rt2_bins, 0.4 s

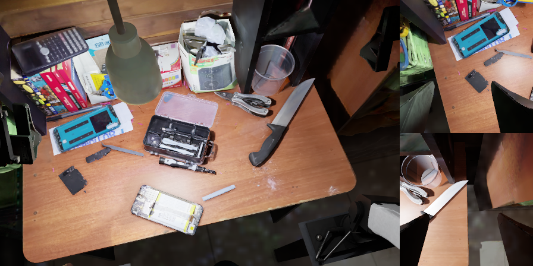R 276 -360 300, 82 -1 -57, -3 -100 -1, 87. L 281 329 234, 75 -16 -65, -26 -96 -6, 72. Camera -23 57 762, 40 -9 -91, -22 -98 0

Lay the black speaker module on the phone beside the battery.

0 128 128 128 128 128 128 0 135 110 85 142 149 76 83
